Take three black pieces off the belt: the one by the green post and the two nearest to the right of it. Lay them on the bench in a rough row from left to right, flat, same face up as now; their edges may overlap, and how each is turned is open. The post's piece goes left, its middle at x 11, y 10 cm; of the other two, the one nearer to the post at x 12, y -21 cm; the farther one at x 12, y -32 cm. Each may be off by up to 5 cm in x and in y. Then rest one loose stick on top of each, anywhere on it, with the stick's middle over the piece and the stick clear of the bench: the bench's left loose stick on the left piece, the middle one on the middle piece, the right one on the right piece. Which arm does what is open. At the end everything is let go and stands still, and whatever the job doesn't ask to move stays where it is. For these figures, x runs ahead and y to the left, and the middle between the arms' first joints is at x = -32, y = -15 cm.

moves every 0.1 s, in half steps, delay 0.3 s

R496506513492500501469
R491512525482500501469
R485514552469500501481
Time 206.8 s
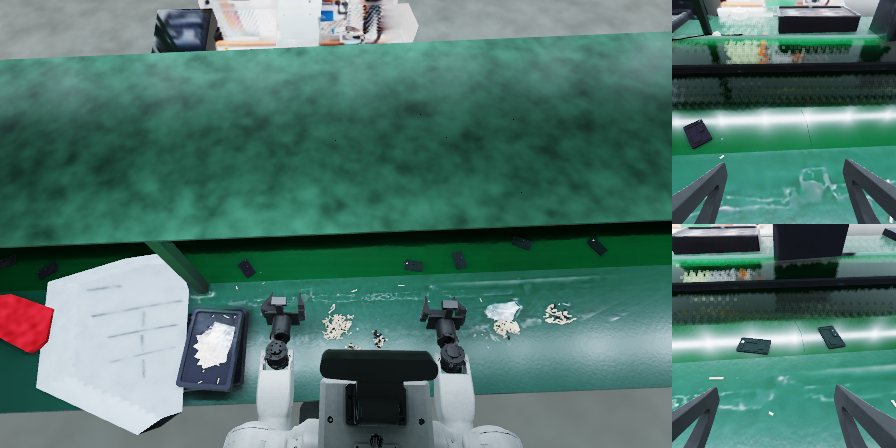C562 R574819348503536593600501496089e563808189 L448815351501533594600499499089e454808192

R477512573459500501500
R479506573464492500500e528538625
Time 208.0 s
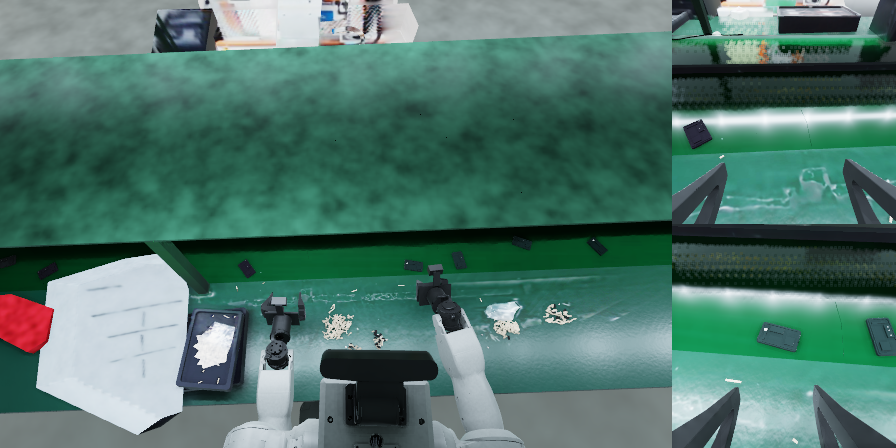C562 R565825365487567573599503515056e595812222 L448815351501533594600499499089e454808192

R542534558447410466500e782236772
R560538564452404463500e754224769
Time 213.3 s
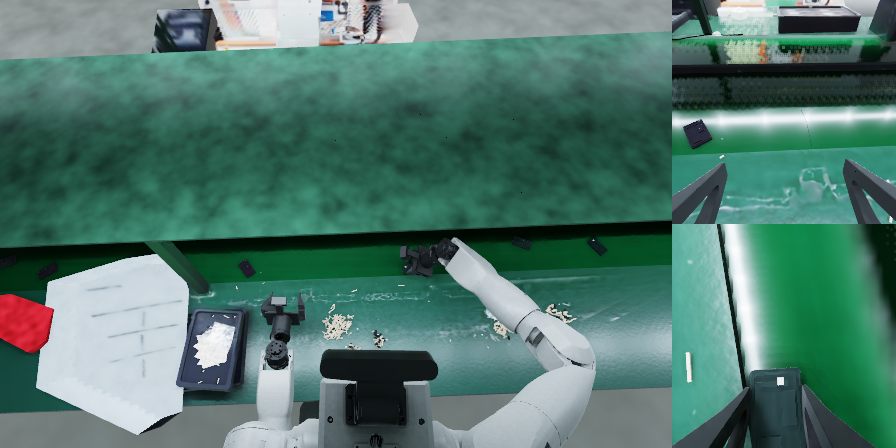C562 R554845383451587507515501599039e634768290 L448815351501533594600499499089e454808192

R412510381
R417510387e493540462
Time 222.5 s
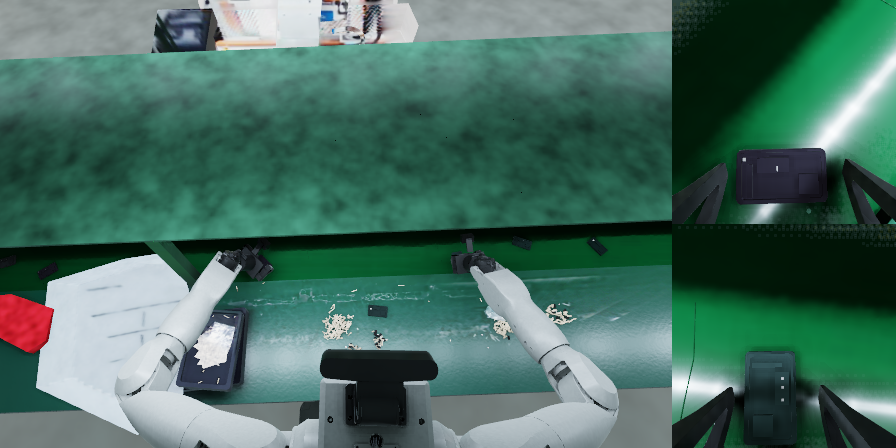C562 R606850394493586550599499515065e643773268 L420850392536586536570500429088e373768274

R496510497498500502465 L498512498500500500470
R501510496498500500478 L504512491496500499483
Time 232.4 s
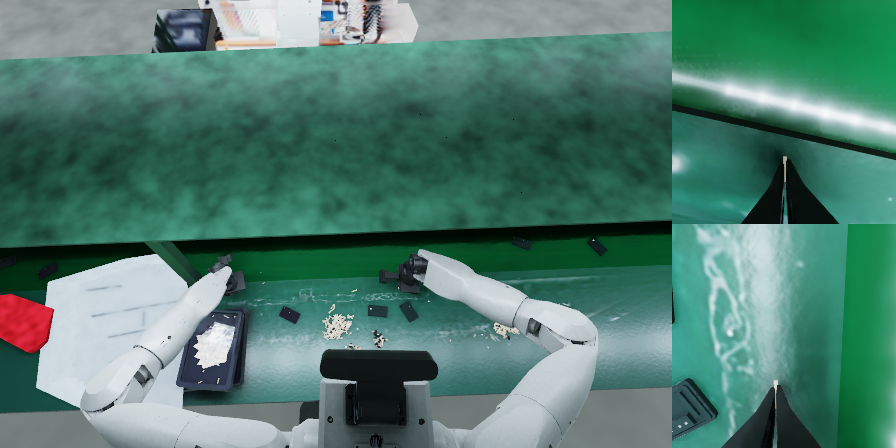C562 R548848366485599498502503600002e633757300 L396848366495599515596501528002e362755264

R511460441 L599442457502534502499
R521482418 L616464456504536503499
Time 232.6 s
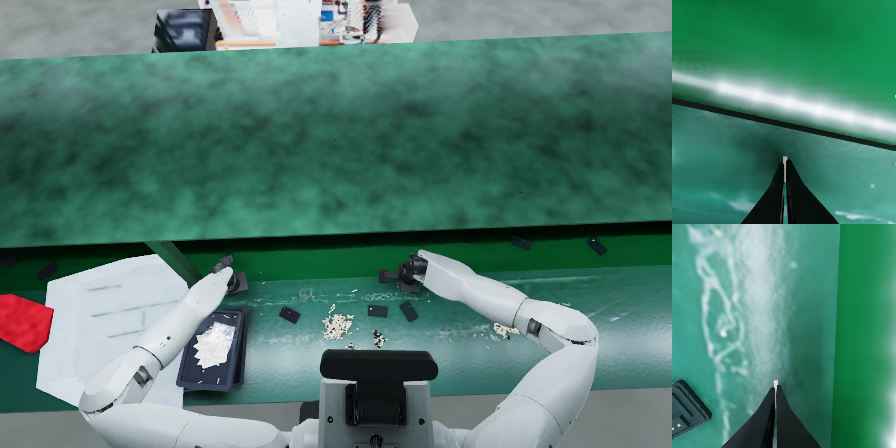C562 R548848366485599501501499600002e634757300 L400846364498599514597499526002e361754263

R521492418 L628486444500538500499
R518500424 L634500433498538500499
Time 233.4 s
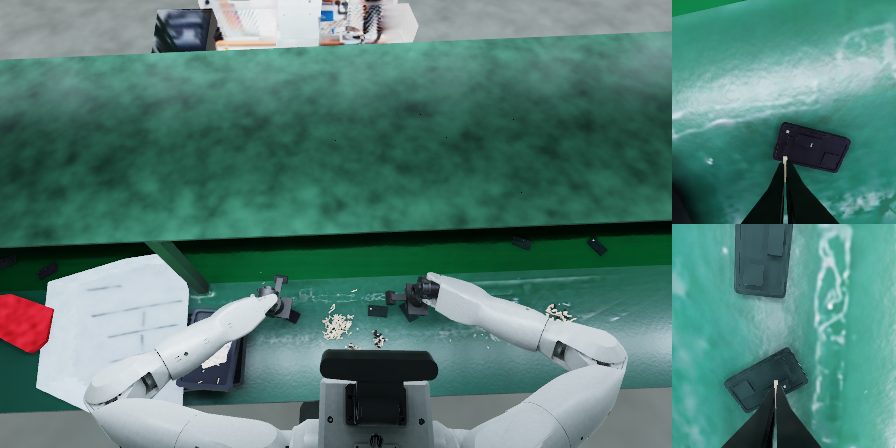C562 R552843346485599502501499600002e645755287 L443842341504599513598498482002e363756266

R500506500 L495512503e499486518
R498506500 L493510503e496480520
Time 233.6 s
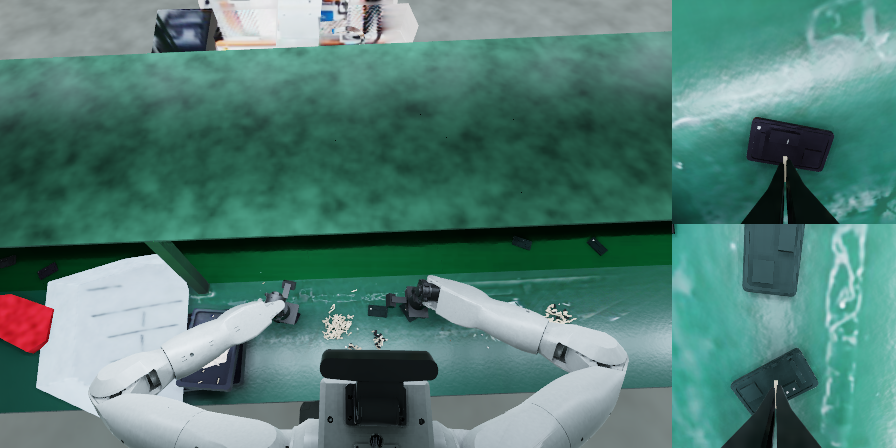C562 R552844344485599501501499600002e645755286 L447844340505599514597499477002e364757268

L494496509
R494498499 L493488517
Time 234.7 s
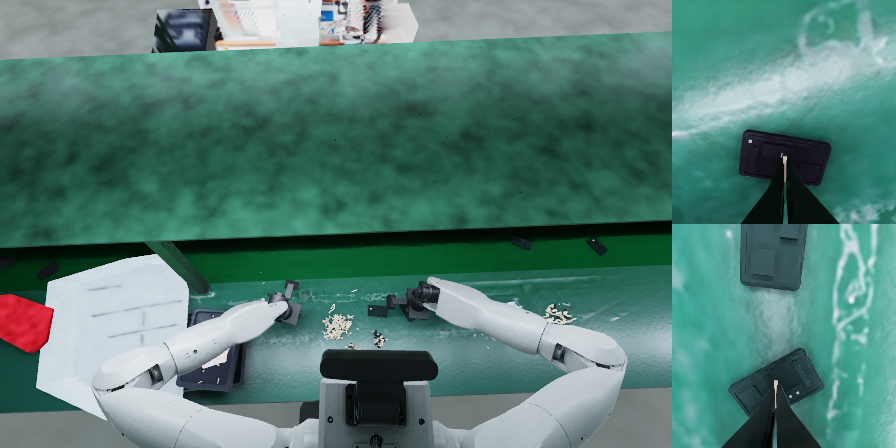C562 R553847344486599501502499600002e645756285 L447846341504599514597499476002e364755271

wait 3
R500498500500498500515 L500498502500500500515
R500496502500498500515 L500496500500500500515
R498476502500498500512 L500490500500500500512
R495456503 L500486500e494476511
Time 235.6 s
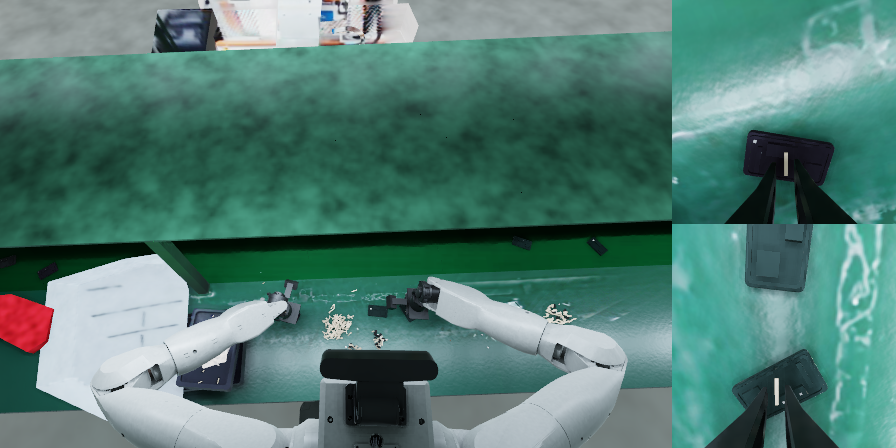C562 R553846343485599500501501600014e645756286 L447846341503599515597500476014e364755272

R364480565504472501510 L496454489517500495540
R342486565504470503500e382536605 L491456480521498496540
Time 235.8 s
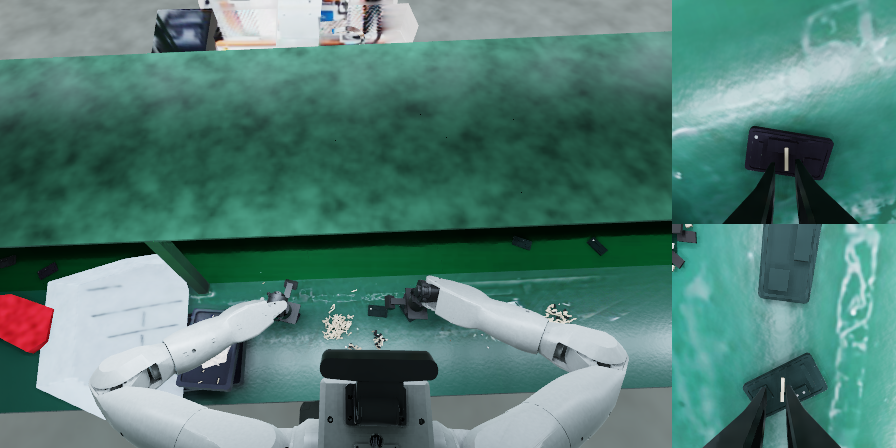C562 R551842343485599498499502600018e644755287 L447845341504599514597500475015e363753272

R340494565502468500500e370538601 L493462468519500495530
R335498568502468500500e356534598 L492470466515500495511
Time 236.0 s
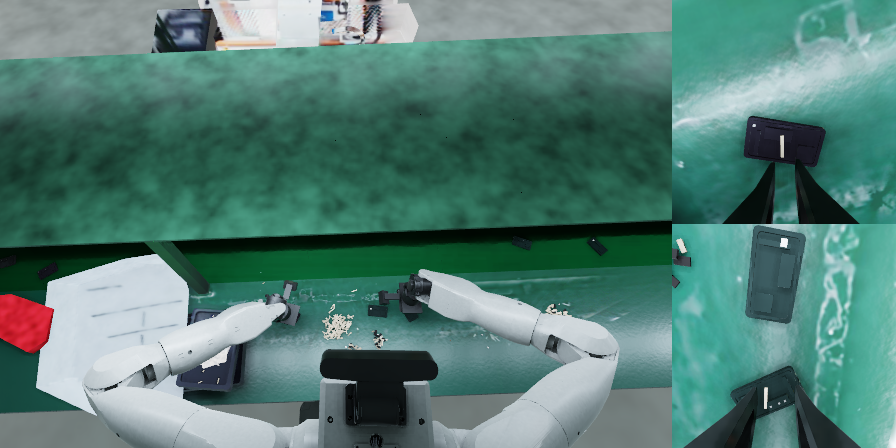C562 R543840347486599498493501600030e639755294 L447841340505598518597500475022e361749271

R345510560502470500500e360532587 L495476473513500494500
R354518557502470500500e363530573 L494480475511498496500
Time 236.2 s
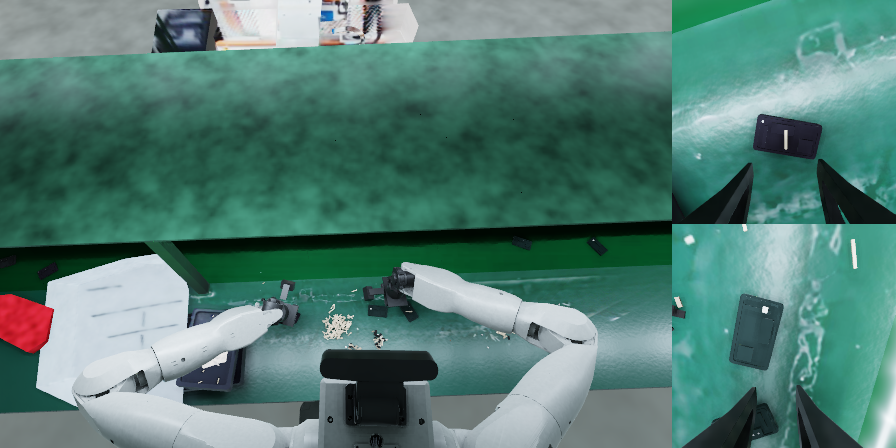C562 R531839352486599497485500599030e631758302 L446835339506596527597500475052e359746267

R395526540502478500500e396530546 L495488483507498497500
R437534523502486500500e433530521 L501494486504500499500
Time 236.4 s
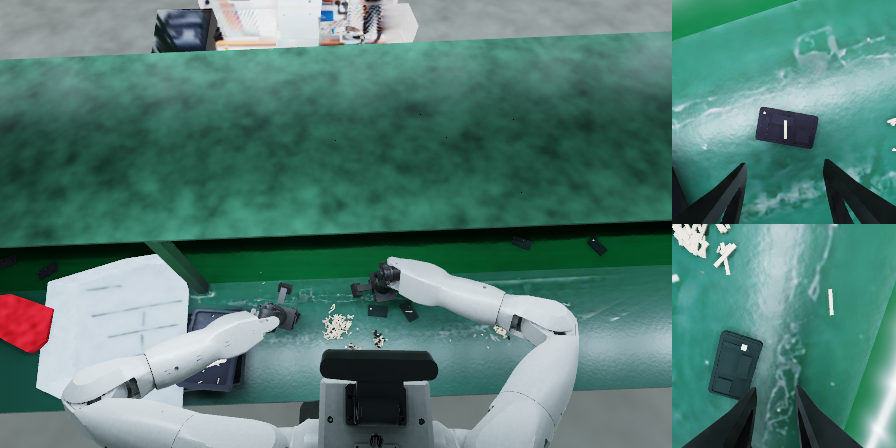C562 R524839355486599496480501598031e624760307 L446833338508595532597500475058e357744264

R475522506 L502498490
R503514494 L503502492
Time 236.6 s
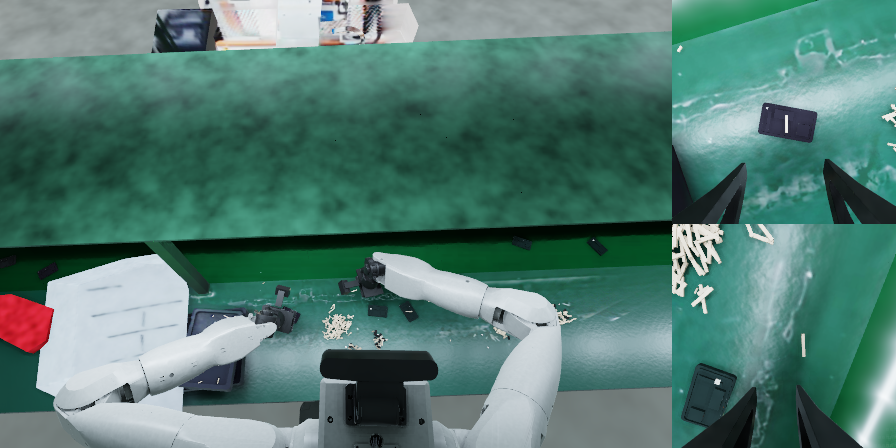C562 R511841361486599495471500596031e613763313 L445830336509593536597500476059e355741260

R510508500 L503504494
R506502503 L501504496
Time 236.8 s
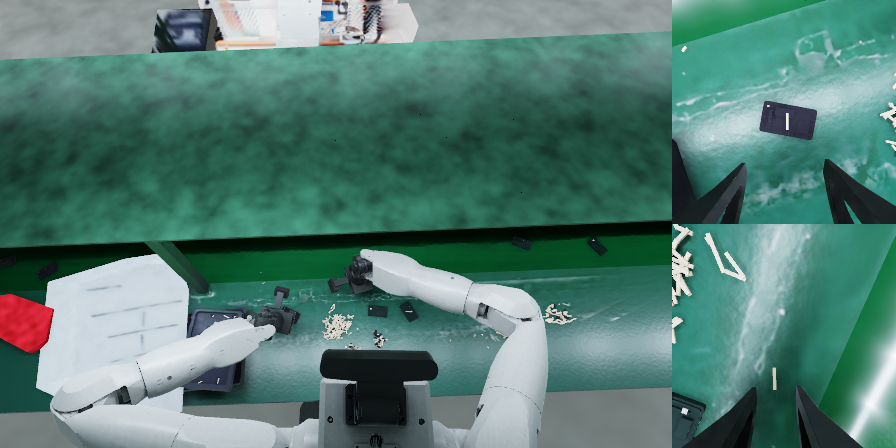C562 R504843363486599496466499594031e606765316 L445829335509592538597500475059e355740259

L501504496
L501504494
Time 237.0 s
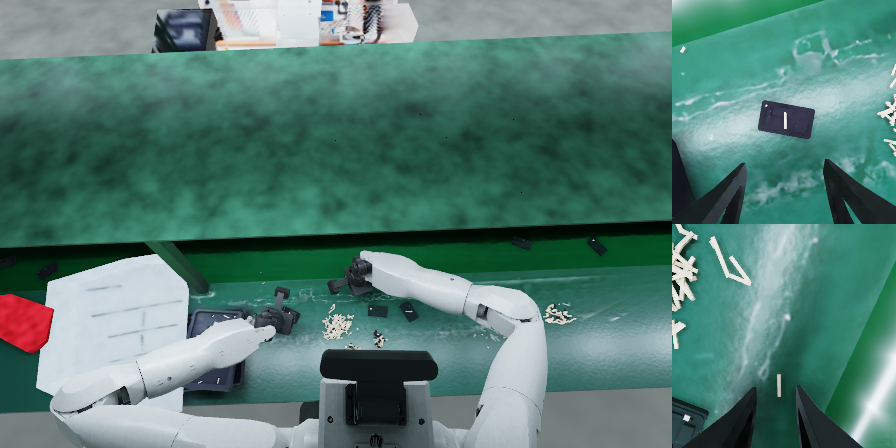C562 R505844363486599496466499594031e606766316 L445829335509592538597500475059e355740259

L501504496
hold
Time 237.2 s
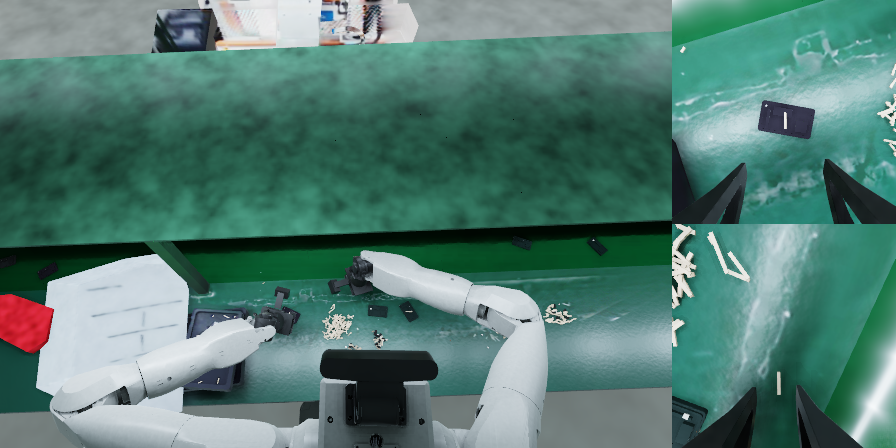C562 R505844363486599496466499594031e606766315 L445829335509592538597500475059e355740259

hold
hold
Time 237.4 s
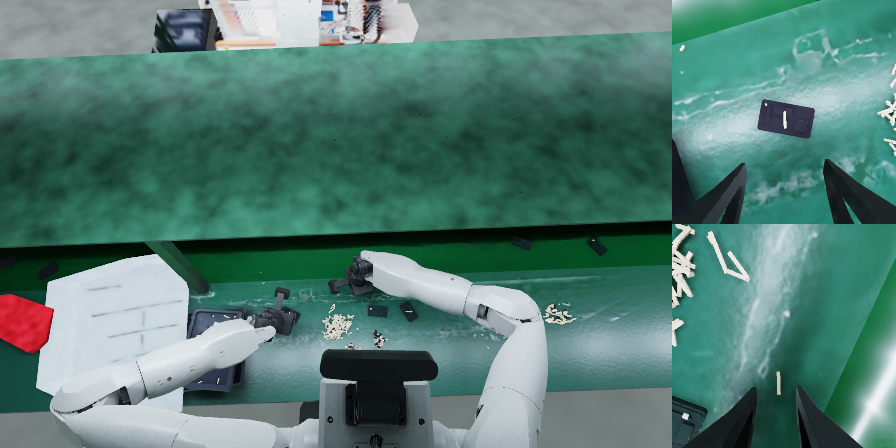C562 R505844363486599496466499594031e606766315 L445829334509592538597500475059e355740259

R500510500
R502520498500498500500
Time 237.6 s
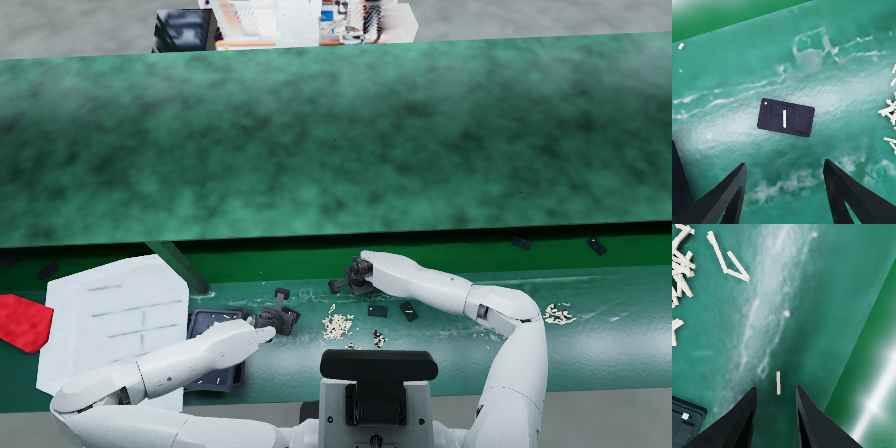C562 R505844363486599496466499594031e606766315 L445829334509592538597500475059e355740259

R501524496
R499522494498496500500
R496514497500496500490
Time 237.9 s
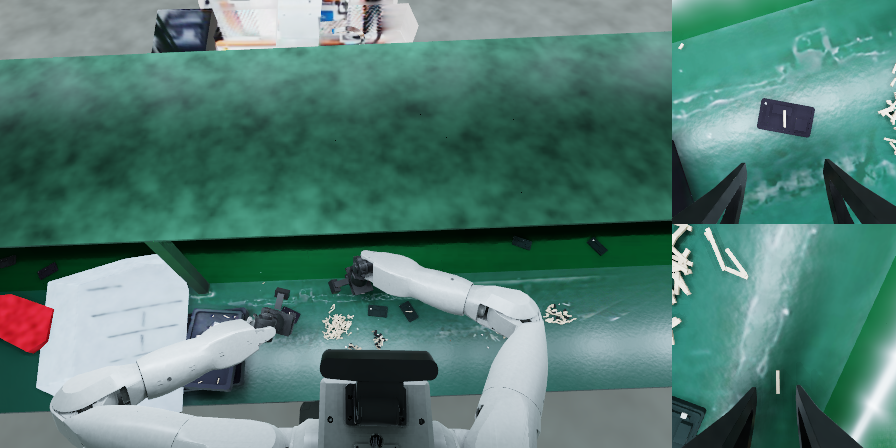C562 R506845363486599496466499594031e606766315 L445829334509592538597500475059e355740259

R494508499500498500490e494518491
R492508501502498502494e492522488
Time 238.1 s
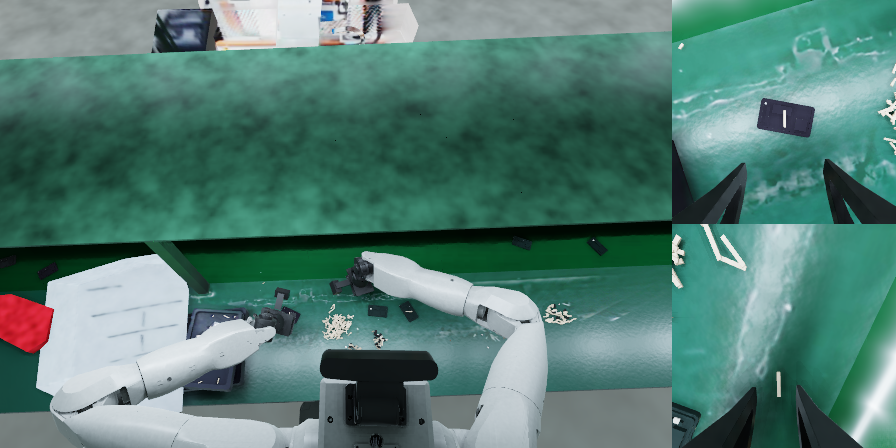C562 R507847363486599495466500594031e606766315 L445829334509592538597500475059e355740259

R493514495
R496512489498500500480
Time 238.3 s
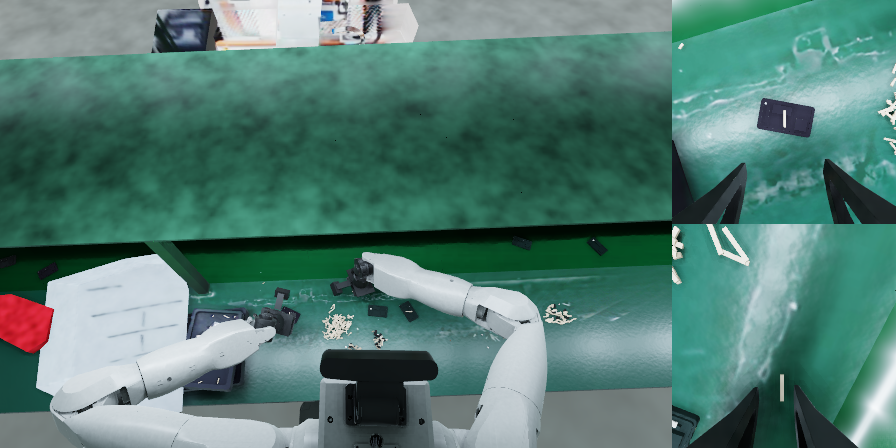C562 R507848363487599495465500594024e606767315 L445829334509592538597500475059e355740259

R496512489498500500480
R495510495500500502492
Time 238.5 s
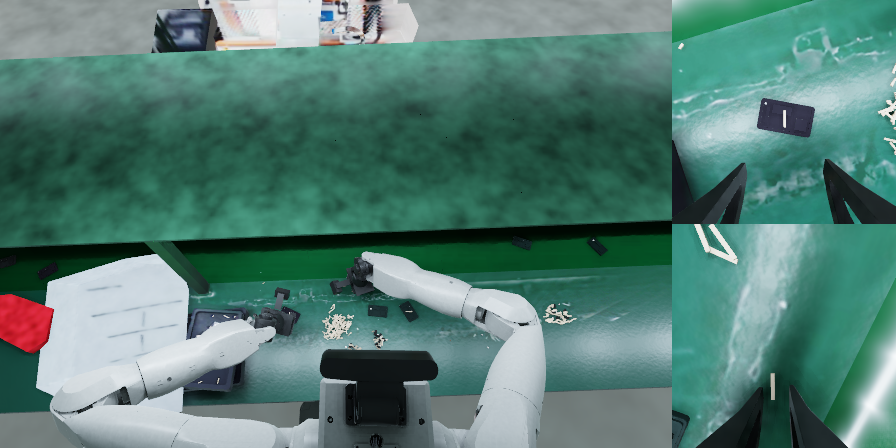C562 R506848364486599497465498594020e605769314 L445829334509592538597500475059e355740259

R497512493e497508495
R497508495
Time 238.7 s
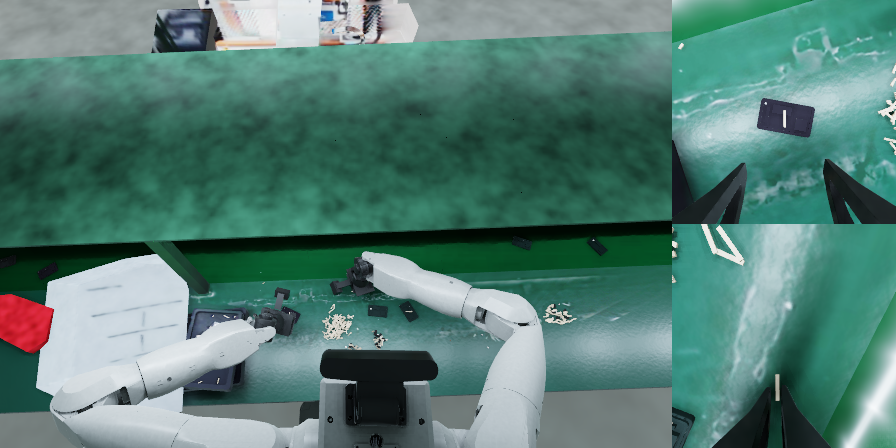C562 R507848363487599495465500594005e605769314 L445829334509592538597500475059e355740259

R497508495
R495488495
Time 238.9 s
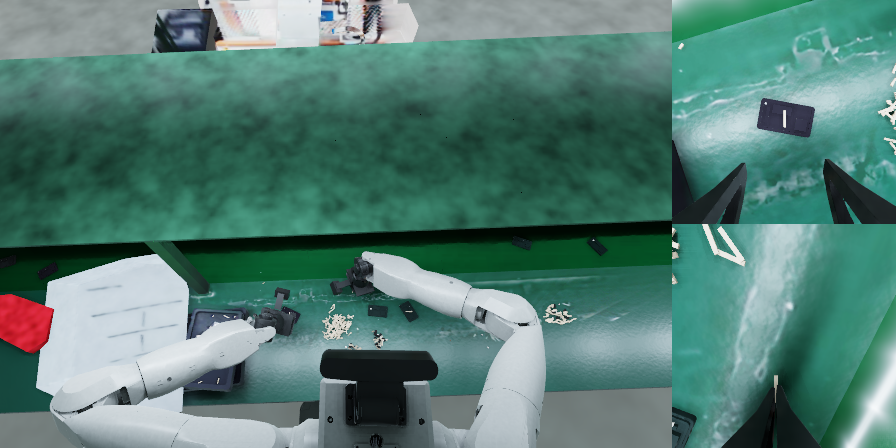C562 R507848363487599495465500594002e605769313 L445829334509592538597500475059e355740259

R497468495
R528458466
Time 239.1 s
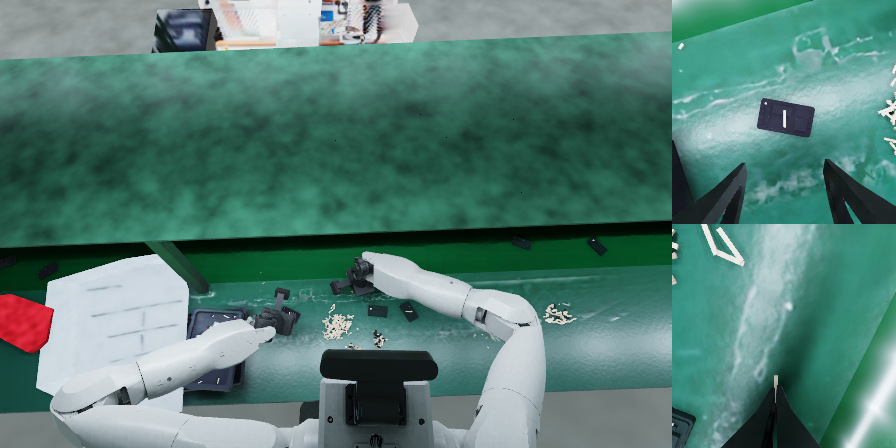C562 R507848363486599495465500594002e605769313 L445829334509592538597500475059e355740259

R564454440
R587470434
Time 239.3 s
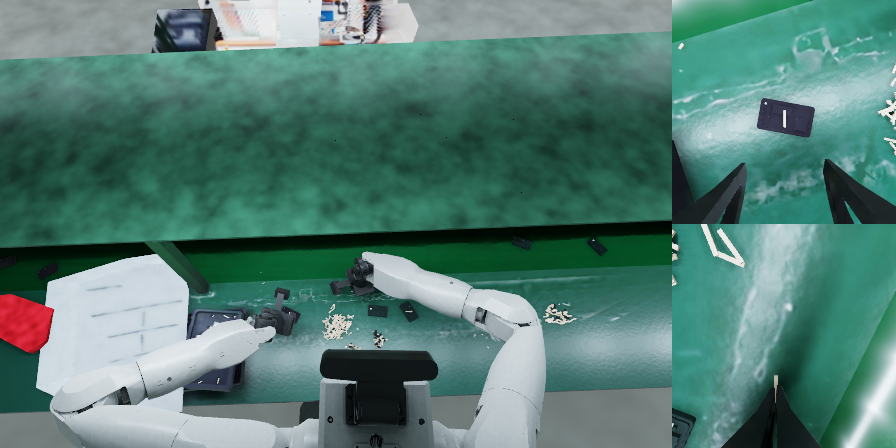C562 R506848363486599495465500594002e605769313 L445829334509592538597500475059e355740259

R591490437
R568504449
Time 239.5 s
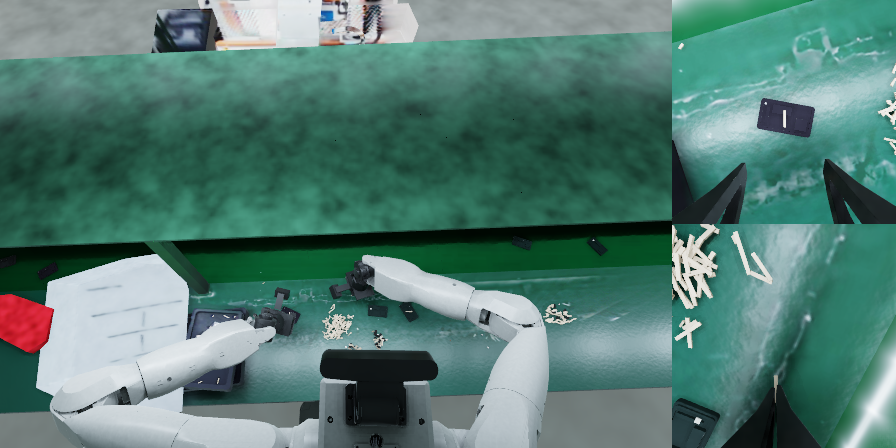C562 R507844357485599495463499593002e610768312 L445829334509592538597500475059e355740259

R547516454e540508456
R521518475e515516472
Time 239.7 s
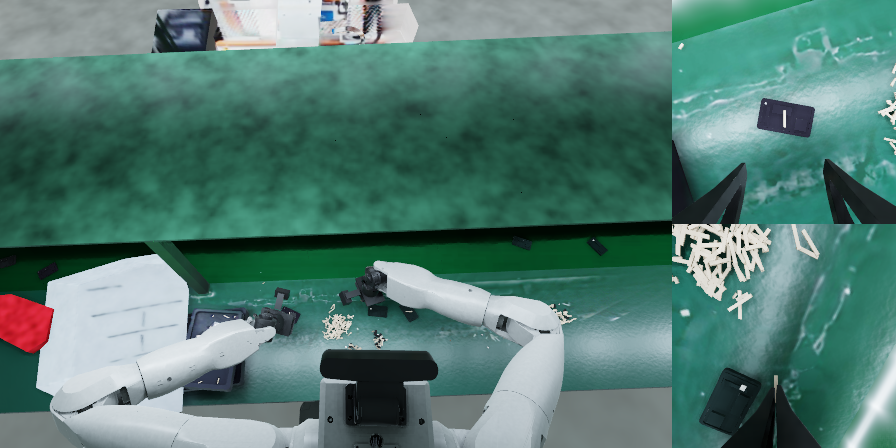C562 R516841352485599496464499593002e619765307 L445829334509592538597500475059e355740259

R507518485
R501514496
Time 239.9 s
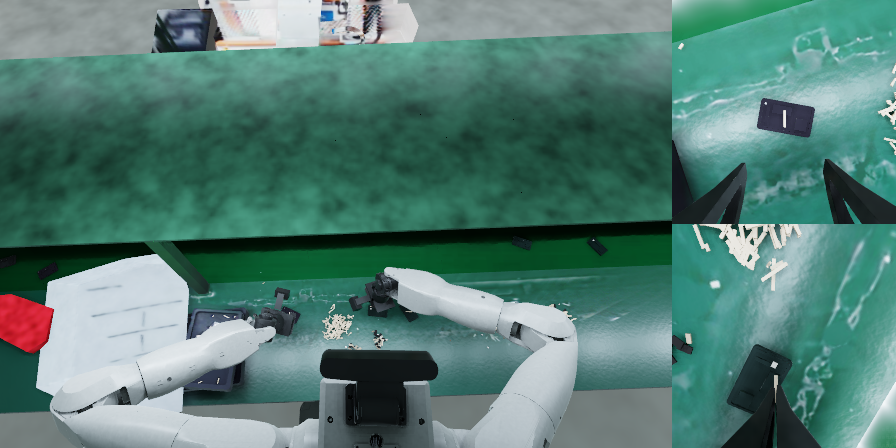C562 R523842347486599496465499594002e625765302 L445829334509592538597500475059e355740259

R498508502
R497502504
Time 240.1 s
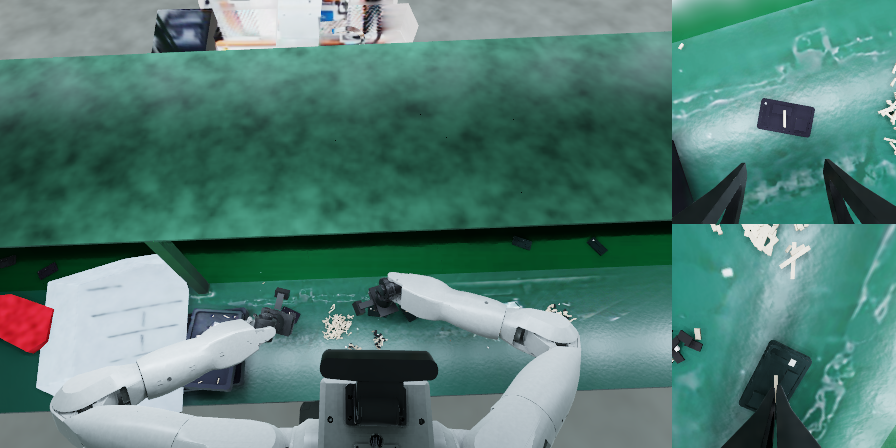C562 R525845344486599495465500594002e627766300 L445829334509592538597500475059e355740259

R496498501
R496498501
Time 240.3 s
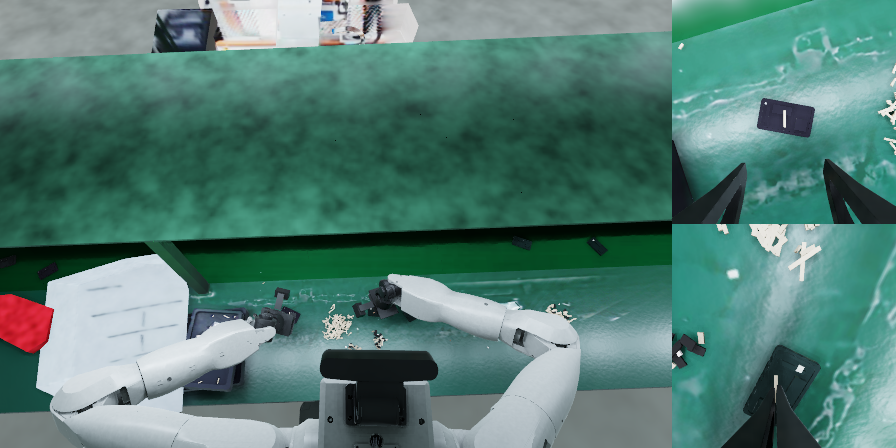C562 R525846344486599495465500594002e627767299 L445829334509592538597500475059e355740259

R496498501
hold
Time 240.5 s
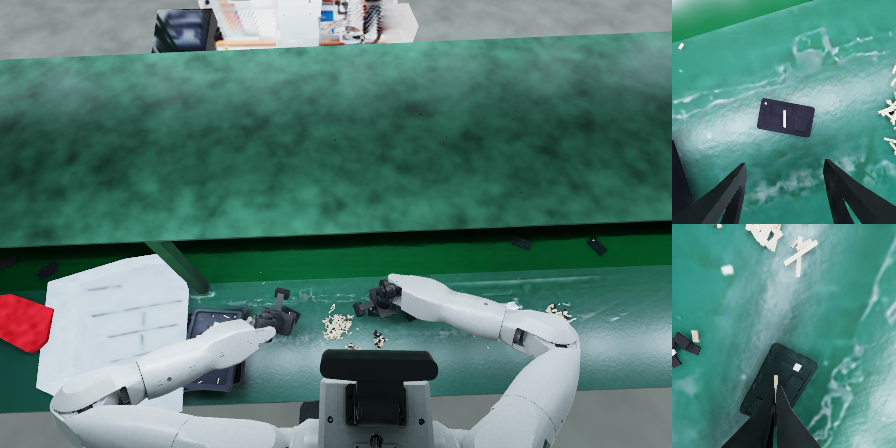C562 R525846344486599495465500594002e627767299 L445829334509592538597500475059e355740259

hold
hold
hold
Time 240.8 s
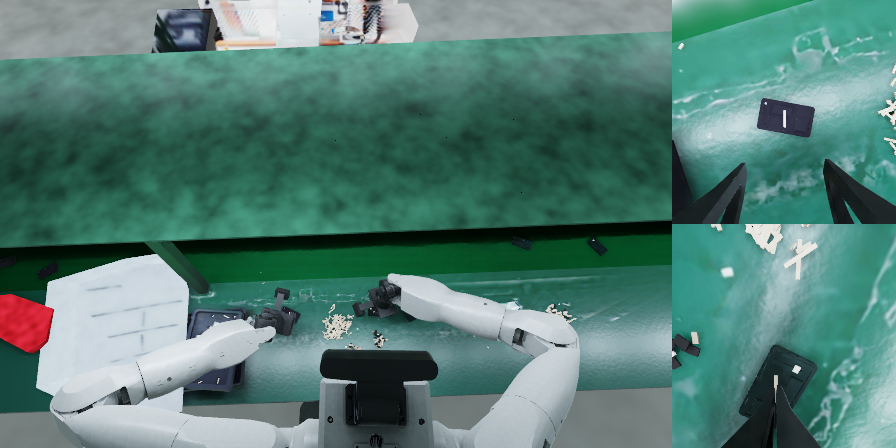C562 R525846344486599495465500594002e627767299 L445829334509592538597500475059e355740259

R500496500500500500515
R500494502500500500515
R506476503499500504512
R509460504497500508500
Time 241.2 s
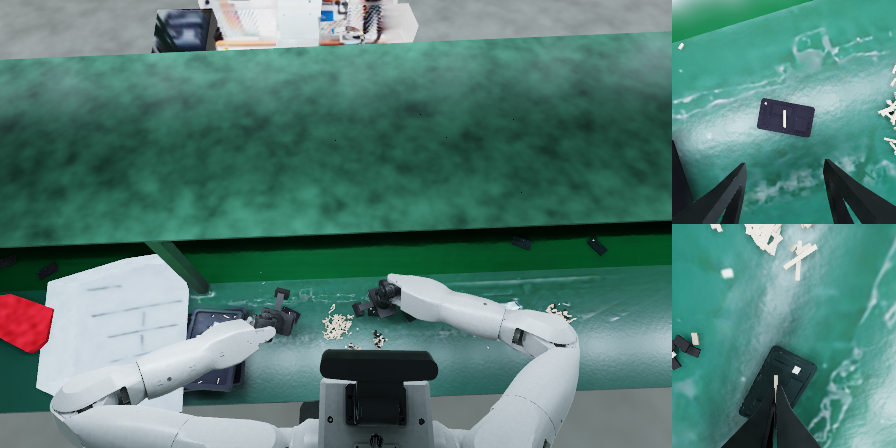C562 R525846344486599495465500594002e626767299 L445829334509592538597500475059e355740259

R527438507492500521540
R546428514488500532540
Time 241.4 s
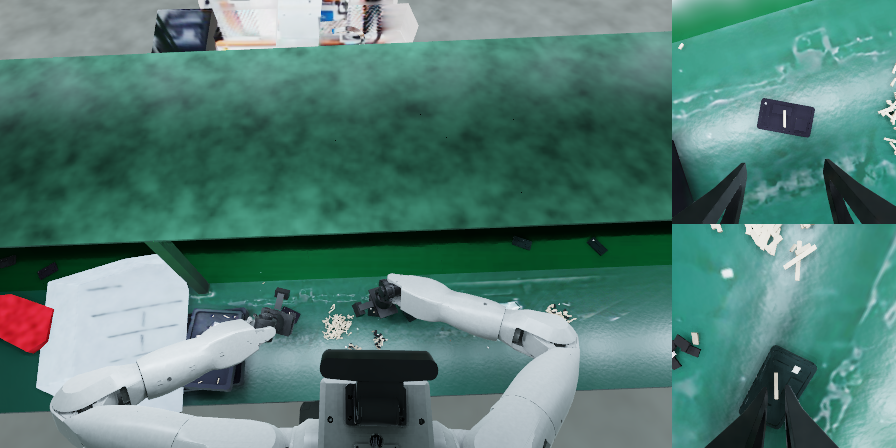C562 R525846344486599495465500594014e627767299 L445829334509592538597500475059e355740259

R552444515489504525531
R543470508493504515512
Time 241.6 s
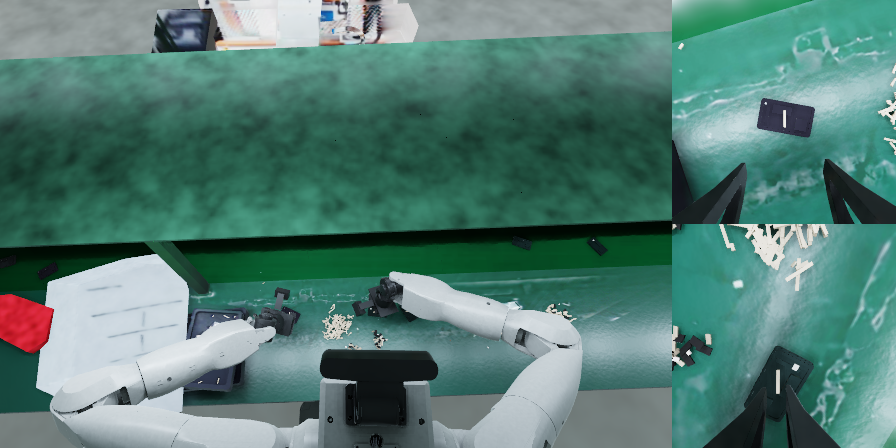C562 R524842344483598494464500593015e628766299 L445829334509592538597500475059e355740259

R516494491495500507505
R502502488
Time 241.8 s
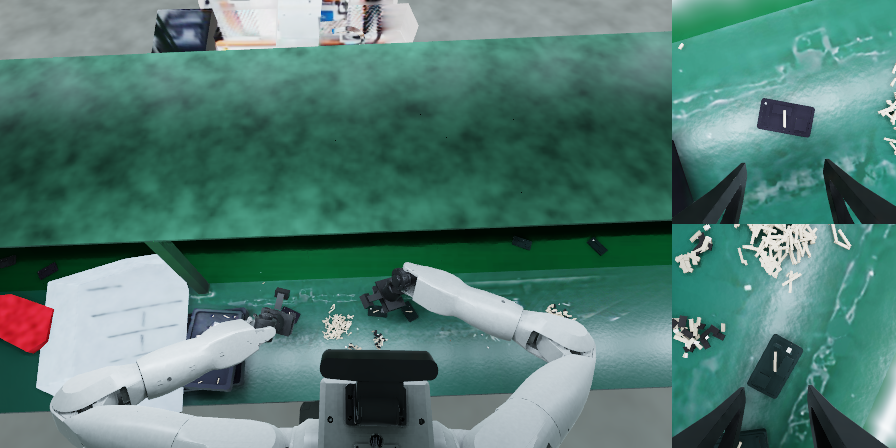C562 R528832347469595489464499593052e634763295 L445829334509592538597500475059e355740259

R501502496
hold
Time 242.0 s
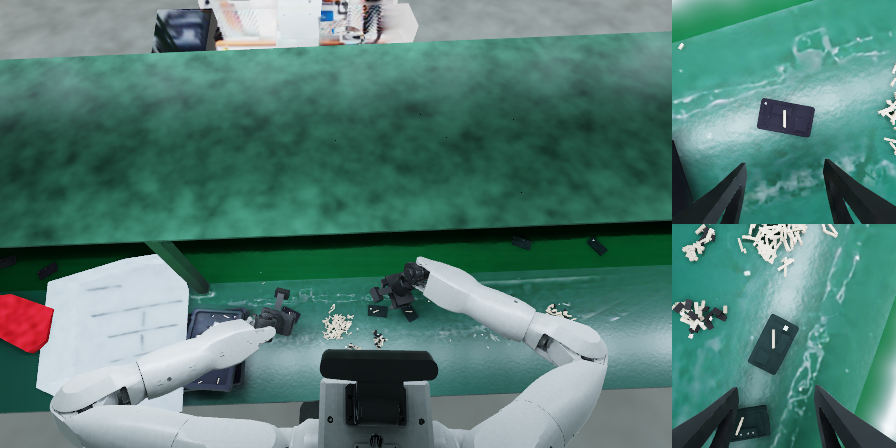C562 R532830348465593488465499594059e638761292 L445829334509592538597500475059e355740259

hold
hold
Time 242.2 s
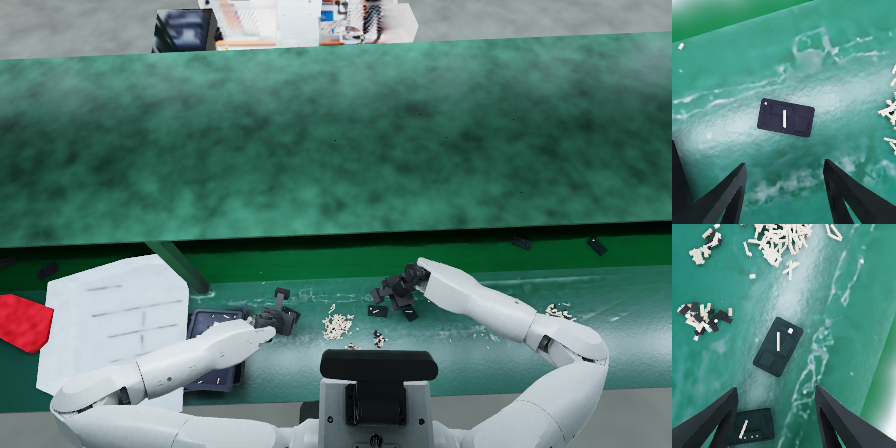C562 R532830347465593487465499594059e638761291 L445829334509592538597500475059e355740259

hold
hold
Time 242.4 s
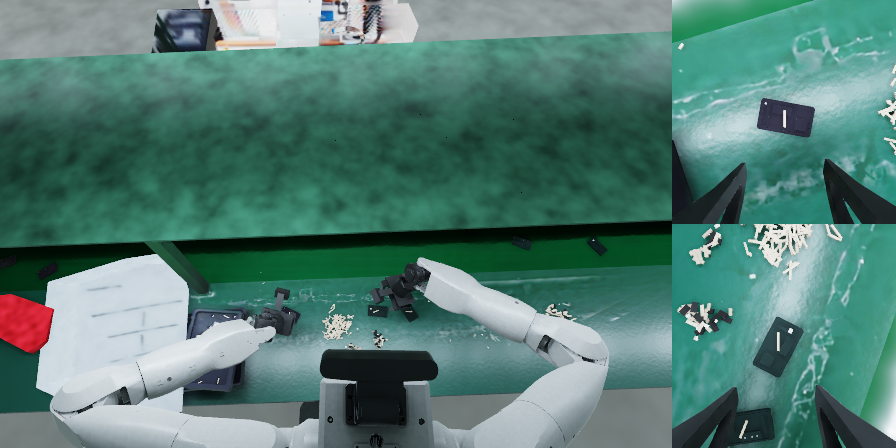C562 R532830347465593487465499594059e638761291 L445829334509592538597500475059e355740259

hold
hold
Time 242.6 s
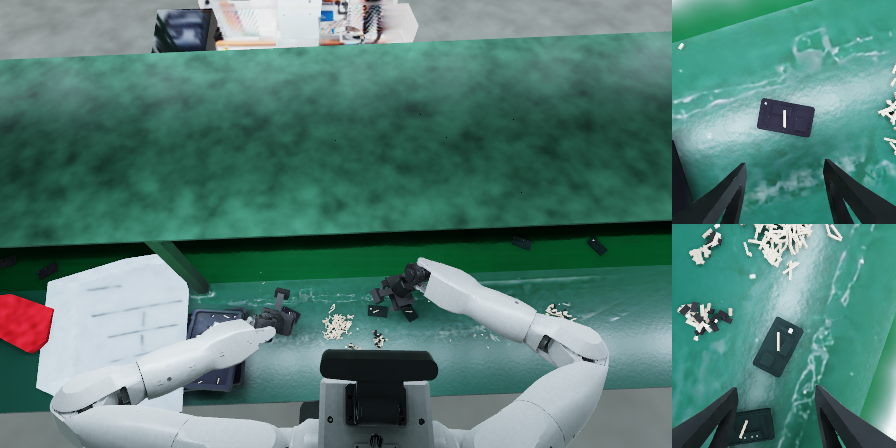C562 R532830347465593487465499594059e638761291 L445829334509592538597500475059e355740259

hold
hold
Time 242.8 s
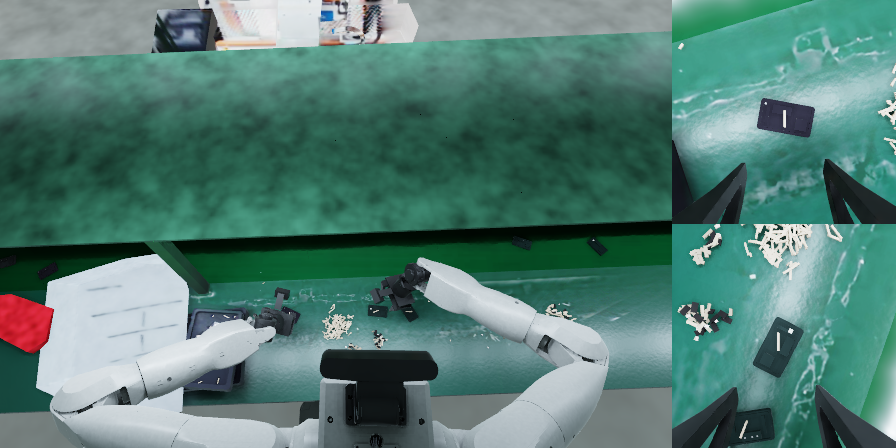C562 R532830347465593487465499594059e638761291 L445829334509592538597500475059e355740259

hold
hold
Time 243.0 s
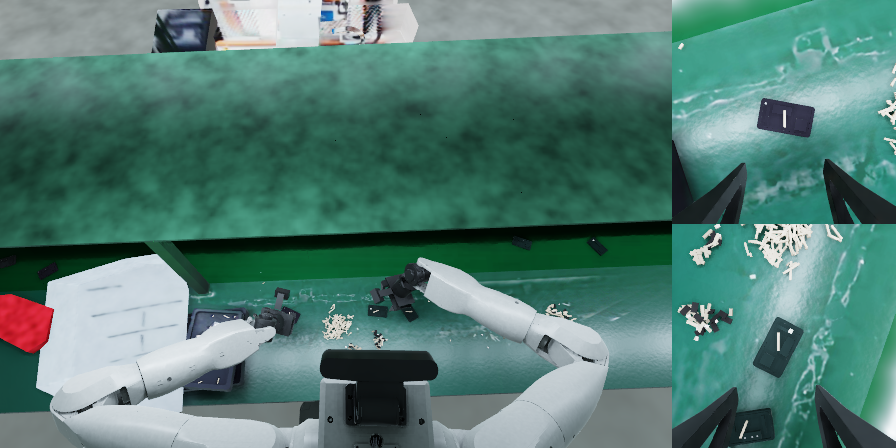C562 R532830347465593487465499594059e638761291 L445829334509592538597500475059e355740259

hold
hold
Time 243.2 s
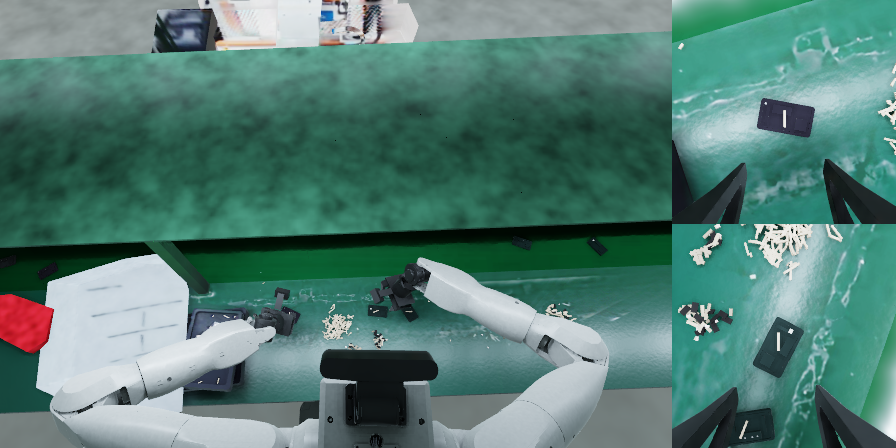C562 R532830347465593487465499594059e638761291 L445829334509592538597500475059e355740259

done
